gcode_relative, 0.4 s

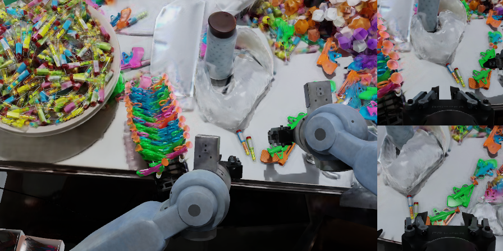R 626 -145 76, 41 10 -91, 18 -98 -2, 67. L 569 -15 67, 61 -16 -78, -7 -99 15, 22. Camera 112 24 1093, 46 4 -89, 9 -100 0

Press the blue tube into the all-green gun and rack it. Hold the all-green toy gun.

T1 G91 G1 X10.5 Y-17.2 Z4.3 A-2.6 B2.3 C-7.2 S68.1
T2 G91 G1 X14.9 Y-15.3 Z0.5 A-0.3 B7.0 C7.7 S22.5
